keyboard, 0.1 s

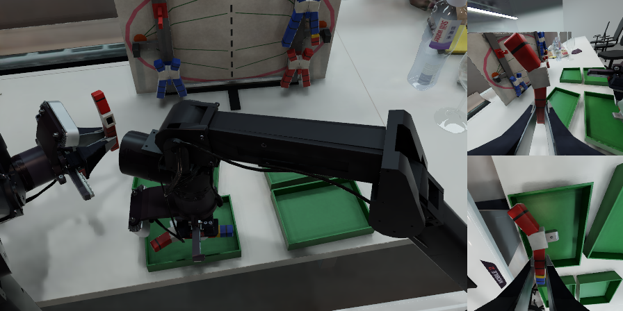R -56 652 349, 1 100 0, -5 0 100, 16. L -208 568 477, 80 9 60, 57 19 -80, 16. Camera 715, 0 79 61, 100 0 0

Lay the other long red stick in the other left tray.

R> f13 x16 L> x16
